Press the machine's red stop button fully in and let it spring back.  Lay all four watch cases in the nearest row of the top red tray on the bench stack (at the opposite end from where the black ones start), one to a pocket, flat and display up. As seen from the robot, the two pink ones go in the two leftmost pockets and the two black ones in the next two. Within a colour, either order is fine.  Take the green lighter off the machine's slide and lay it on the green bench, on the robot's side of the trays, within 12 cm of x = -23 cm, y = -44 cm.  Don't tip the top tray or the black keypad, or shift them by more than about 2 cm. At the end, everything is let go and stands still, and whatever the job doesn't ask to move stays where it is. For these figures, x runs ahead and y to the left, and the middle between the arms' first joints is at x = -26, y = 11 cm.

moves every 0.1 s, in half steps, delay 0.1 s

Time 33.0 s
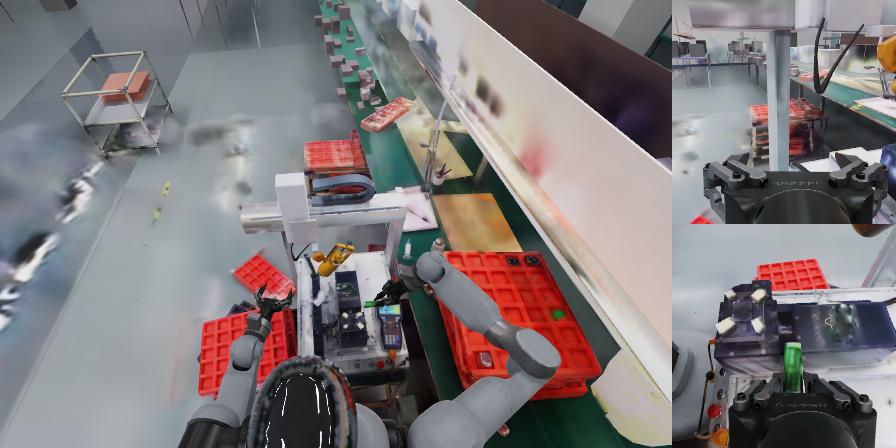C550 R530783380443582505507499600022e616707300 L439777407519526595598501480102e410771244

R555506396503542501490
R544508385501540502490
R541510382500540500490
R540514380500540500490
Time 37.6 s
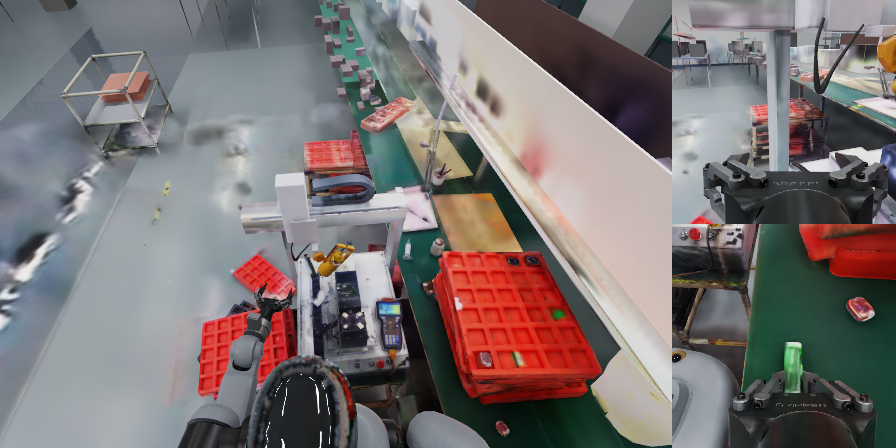C550 R606816260494582556599499512022e611663220 L439777407519526595598501480102e410771244

R499514498e482514464
R499508498500500500515e481510465
R503500501502502499515
R500500500500500500512
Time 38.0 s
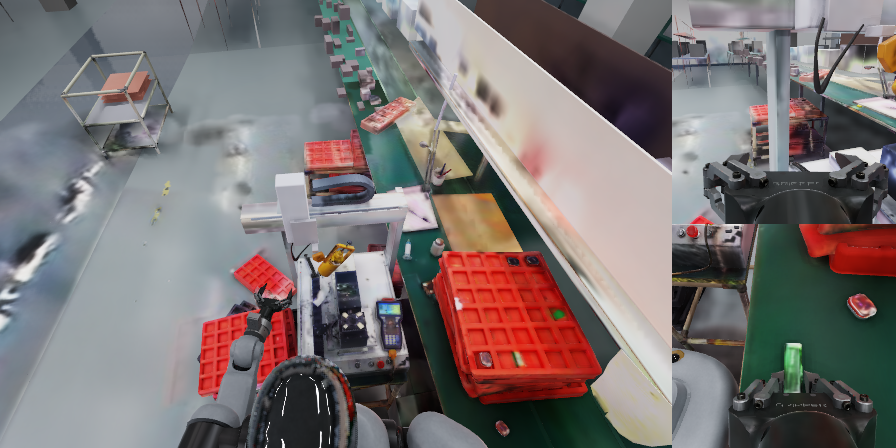C550 R606818260494582556599499512033e609665216 L439777407519526595598501480102e410771244

hold
hold
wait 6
R500494500
R500488500
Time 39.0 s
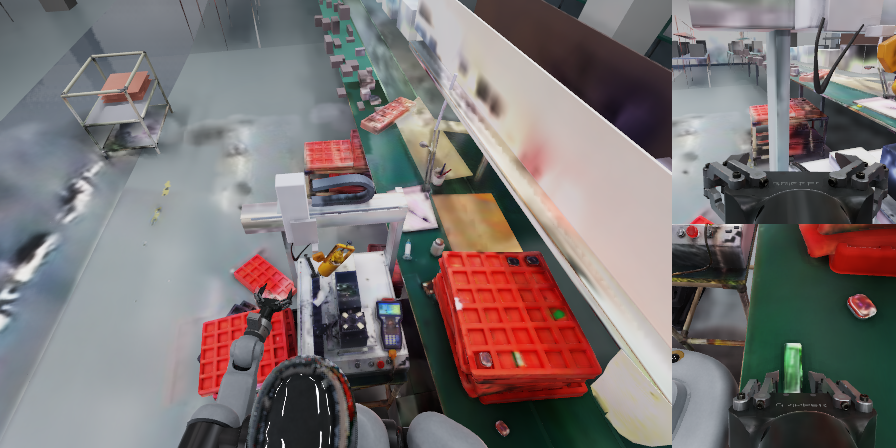C550 R606817260494583556599499512036e608664215 L439777407519526595598501480102e410771244

R498474501e470480471
R499464503e461470465
R518466521504492500500
R528474534505484502500
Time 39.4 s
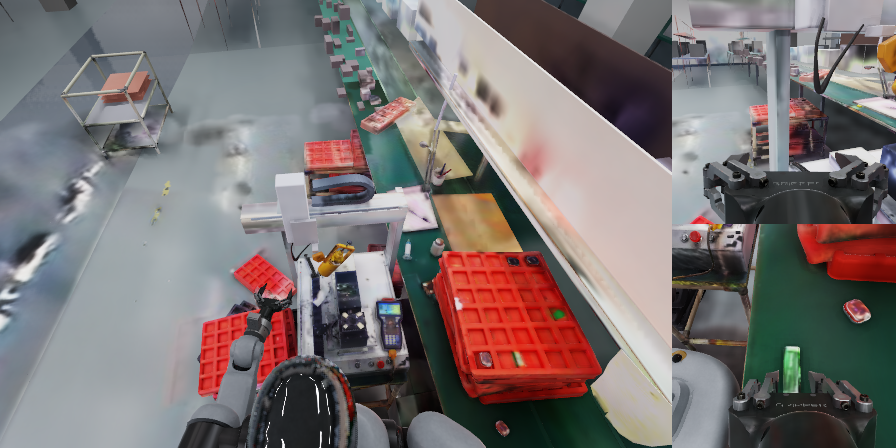C550 R606811261492582556599500515036e605661213 L439777407519526595598501480102e410771244

R554486549506478499507
R567496558506472499507e520528511
R578498569506466499505e526540515
R585496577508466499500
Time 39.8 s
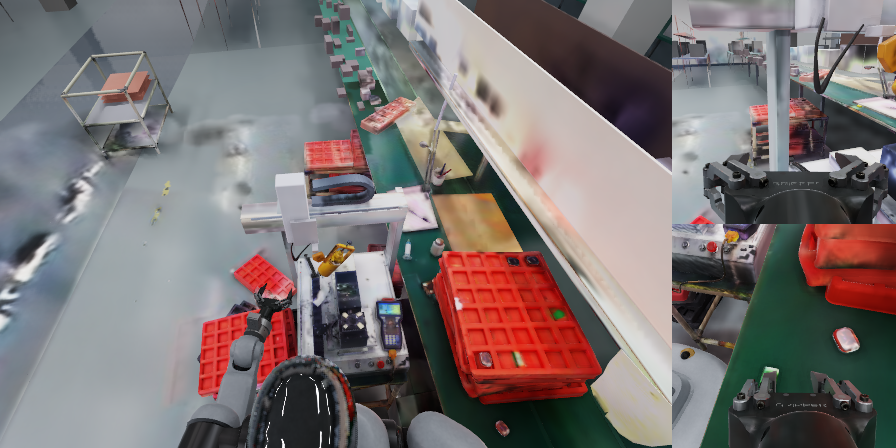C550 R616810271479580556594501534042e609664216 L439777407519526595598501480102e410771244

R578496571506470498507
R567500560504476498507
R546508550504482498505e522540521
R530518544501488497500e517540514
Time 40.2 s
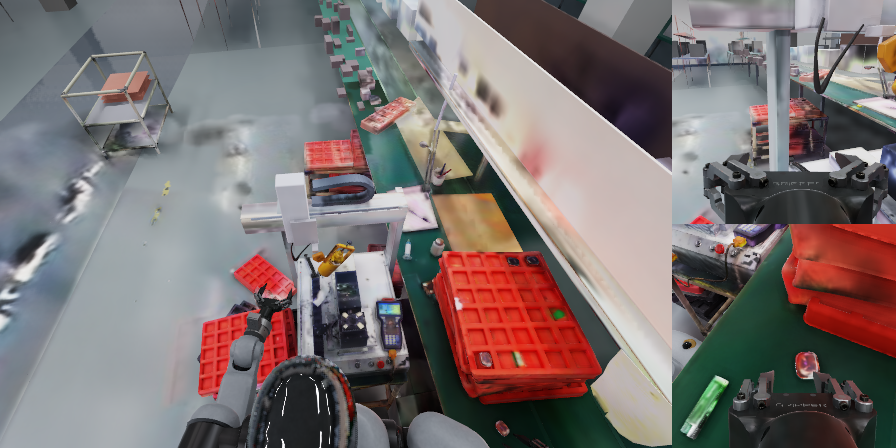C550 R629810284468578554586499551048e615671223 L439777407519526595598501480102e410771244

R512518528
R501516517
R499510503
Re499508494
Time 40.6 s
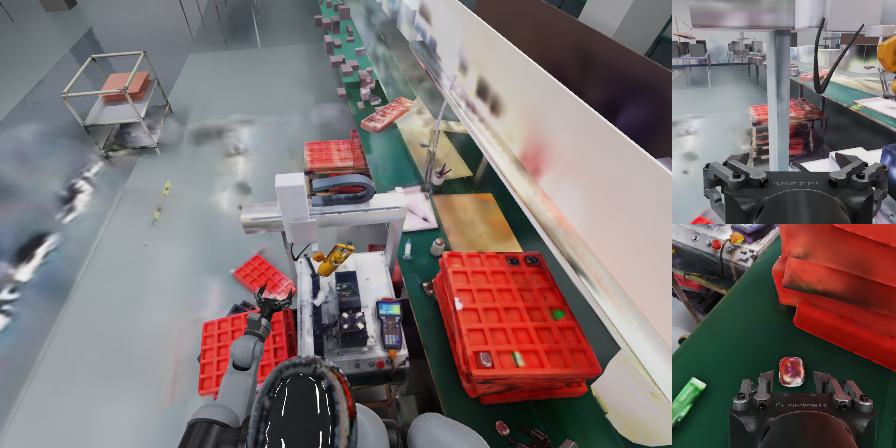C550 R630813288468578553585499553049e617675224 L439777407519526595598501480102e410771244

Re497508493
hold
hold
hold
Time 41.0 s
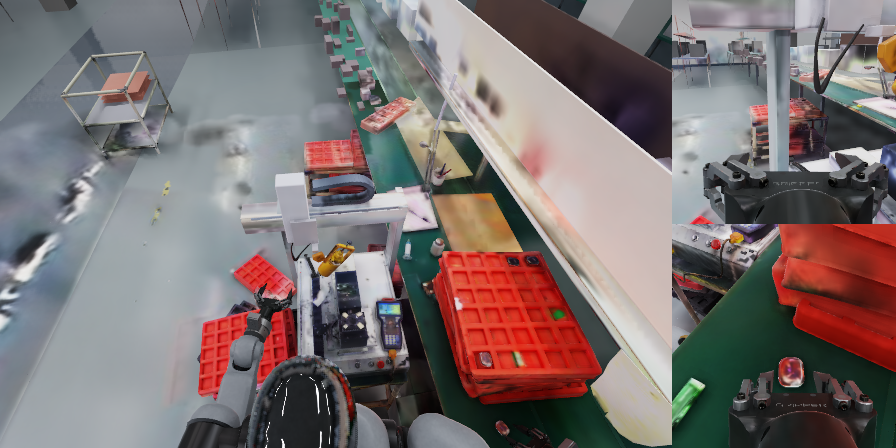C550 R630813288468578553585499553049e617676224 L439777407519526595598501480102e410771244

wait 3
R496502506500498500500
R493504509
R491506515500496500500
R491504510
R491506510e497518488
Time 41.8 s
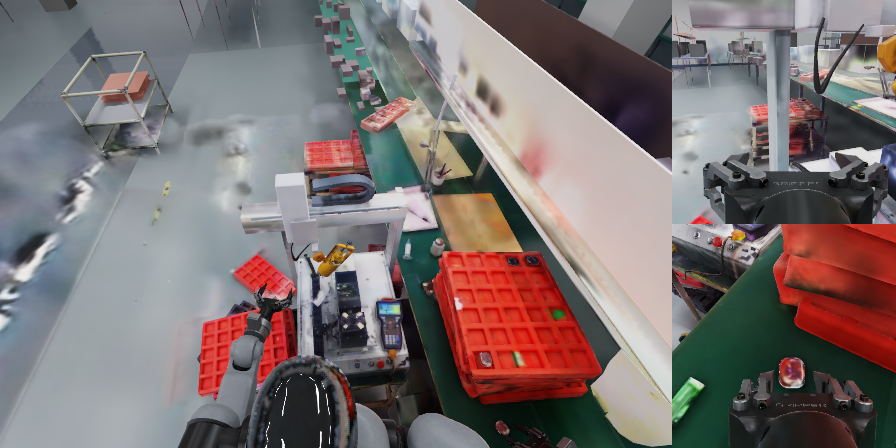C550 R629814289467579552584499555049e617677224 L439777407519526595598501480102e410771244

R493510509501496502500e496522486
R493508514
R499512509
R497514503
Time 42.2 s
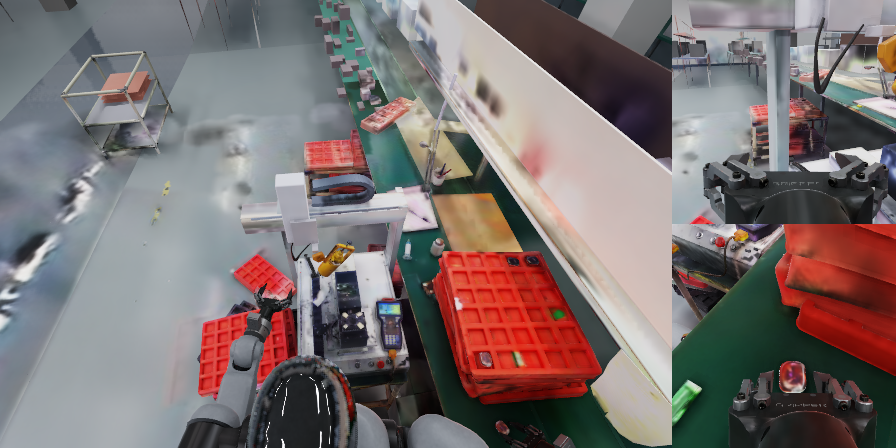C550 R628816290465578552583499556049e617680224 L439777407519526595598501480102e410771244

R499514503
R499514503e500516496
R501508502502500499474e497514493
R502502504502500499474
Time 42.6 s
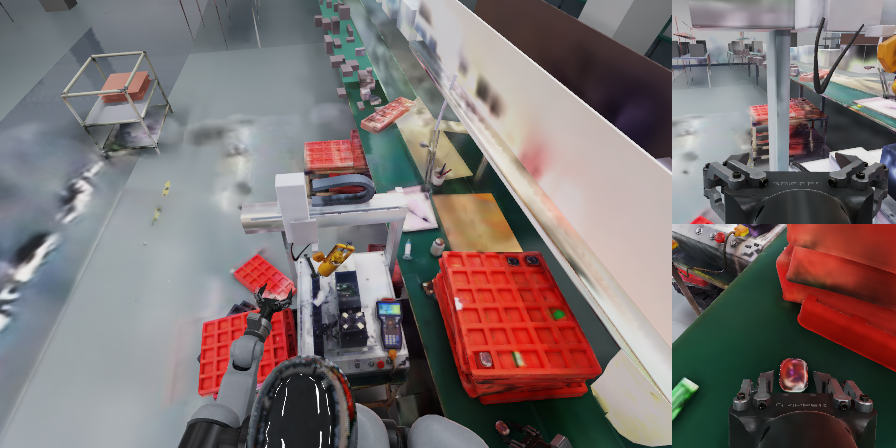C550 R628818290465578552583499556041e618682224 L439777407519526595598501480102e410771244

R501500502500500500482
R499500503500500500489
R499500503500500500489
R499500503500500500489
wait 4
R501494502
R501486502
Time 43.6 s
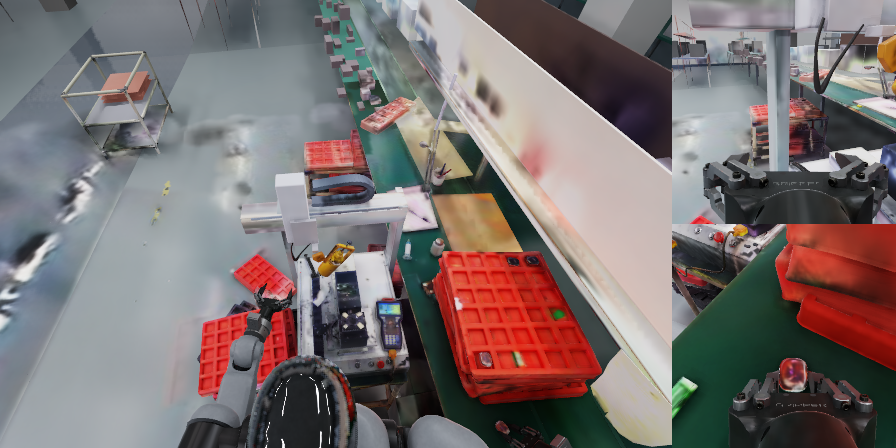C550 R628818290466578552583499556034e617682223 L439777407519526595598501480102e410771244

R497470499
R497458497
R494436502502510499490
R493420505503518501490e451454436
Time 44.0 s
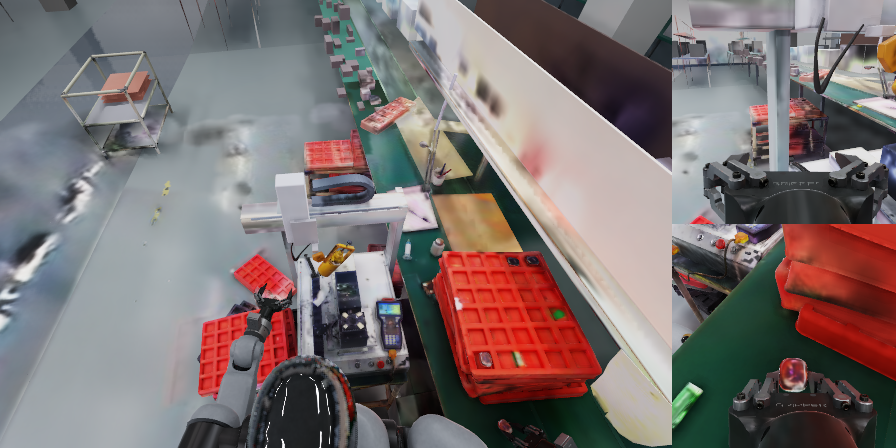C550 R628810291468579553584499554034e612677217 L439777407519526595598501480102e410771244

R485396506505526502490
R485380511504530500490
R481372512502526499490e425412452
R482368519502520499490e428408470
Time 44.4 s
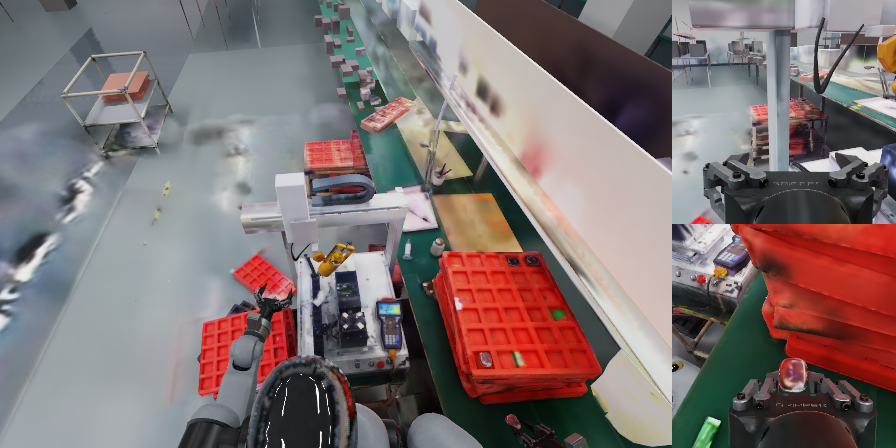C550 R627787292479577560594498535034e599665205 L439777407519526595598501480102e410771244

R481370521500514500490
R482372525500512500490
R484376539500514500490
R486380549500518500490e442432503
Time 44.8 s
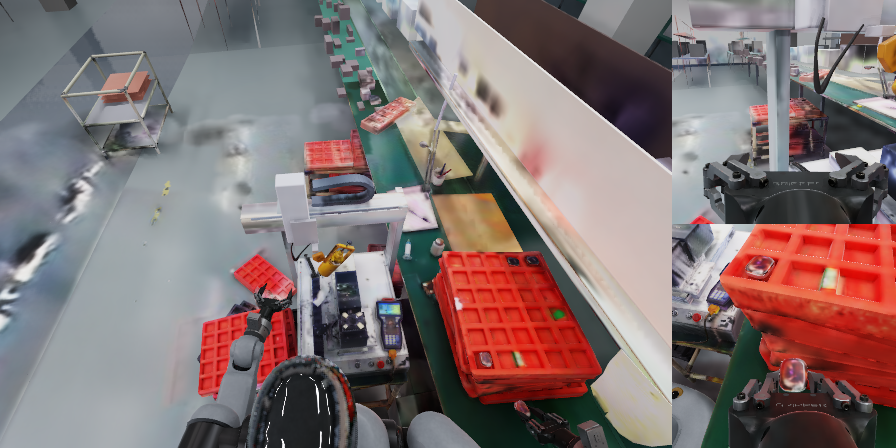C550 R625761298486578561597499523034e587650201 L439777407519526595598501480102e410771244

R484400568500518500490e461442515
R485426576499520498490
R484456585499518498490
R484478585497516499490
